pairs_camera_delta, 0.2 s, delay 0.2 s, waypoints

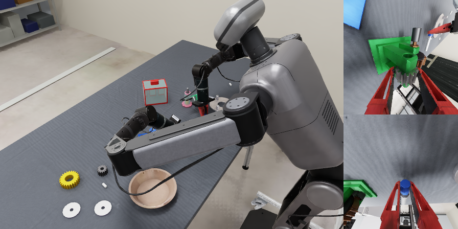R 168 3 1385, 12 90 42, 81 -33 48, 19. L 35 84 1198, 57 35 74, 57 -82 -5, 42. Camera 906, 0 -78 -63

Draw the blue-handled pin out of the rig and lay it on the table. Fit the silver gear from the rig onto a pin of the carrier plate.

R: position x=+22 y=+1 z=+6 rotation rx=+1.9 ry=+1.5 rz=-1.1 grip=-19 | L: position x=+0 y=-1 z=+0 rotation rx=+0.0 ry=+0.0 rz=-0.2 grip=-42
